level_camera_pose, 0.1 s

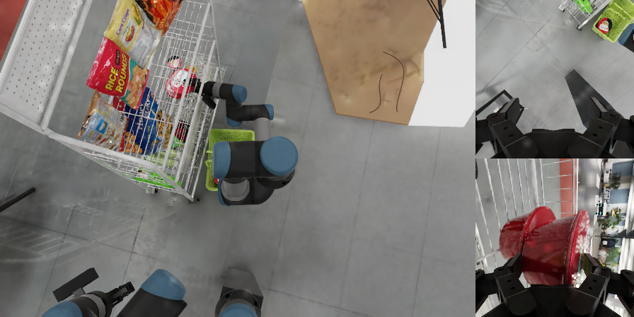R -234 1698 723, -87 40 30, -37 -92 14, 73. L -318 1001 -152, 0 100 0, 84 0 54, 85. Camera 1297, 0 98 21, 100 0 0
R441924431413540530463408514073 L420750212500600500584500554085

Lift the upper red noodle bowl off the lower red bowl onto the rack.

R445921430413540530463408514058 L421750212
